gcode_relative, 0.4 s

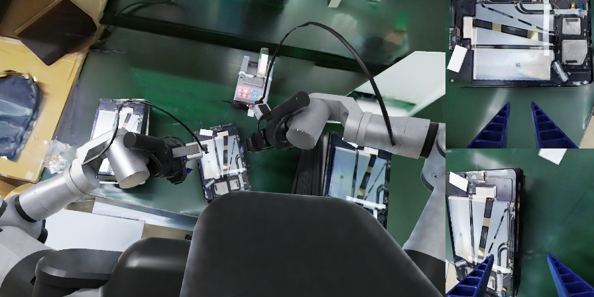R 339 -52 92, 3 40 -92, 33 -87 -37, 71. L 271 140 97, 14 -43 -89, -95 -30 0, 30. Camera 134 27 895, 24 2 -97, 7 -100 0

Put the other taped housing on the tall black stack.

T1 G91 G1 X-0.8 Y1.5 Z-10.5 A0.0 B-0.1 C0.2 S0.0
T2 G91 G1 X0.7 Y-2.3 Z-11.3 A0.0 B-0.1 C0.1 S98.7
